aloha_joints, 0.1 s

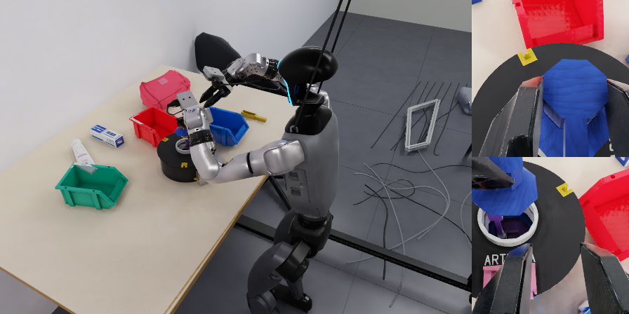R joints -88 -60 45 7 62 56 33, 378 -55 206, 47 66 -59, 85 -53 9, 26. L joints -73 30 -14 2 -86 78 46, 391 40 179, 74 -36 -57, -45 -89 -1, 32. Camera -285 827 881, 40 -66 -64, -85 -52 0
[-1.279, 0.518, -0.236, 0.043, -1.509, 1.362, 0.802, 0.39, -1.539, -1.046, 0.793, 0.121, 1.076, 0.973, 0.579, 0.32]

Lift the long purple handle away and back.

[-1.278, 0.518, -0.234, 0.039, -1.507, 1.355, 0.798, 0.58, -1.539, -1.046, 0.793, 0.121, 1.076, 0.973, 0.579, 0.33]
